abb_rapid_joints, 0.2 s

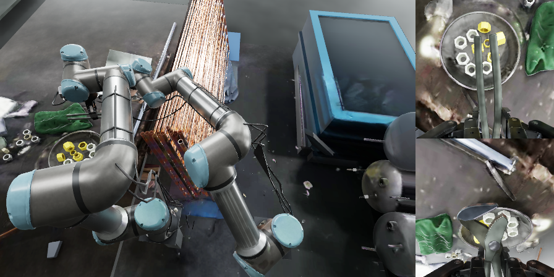R joints 133 -45 54 -113 -48 -67, 396 547 209, -32 61 -72, -90 -44 3, 24. L joints 111 -91 100 -97 -80 81, 373 587 244, -8 16 -98, 87 50 1, 31. Camera -164 45 1037, 51 4 -86, 11 -99 2
T_ROB_R: MoveAbsJ [132.9,-44.8,53.8,-113.0,-48.1,-66.6], vmax, fine, tool0;
T_ROB_R: g_MoveTo 24.2;
T_ROB_L: MoveAbsJ [111.4,-91.3,99.8,-97.0,-80.0,81.1], vmax, fine, tool0;
T_ROB_L: g_MoveTo 31.5;

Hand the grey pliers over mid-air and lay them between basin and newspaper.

T_ROB_R: g_MoveTo 0.0;
T_ROB_L: g_MoveTo 64.9;
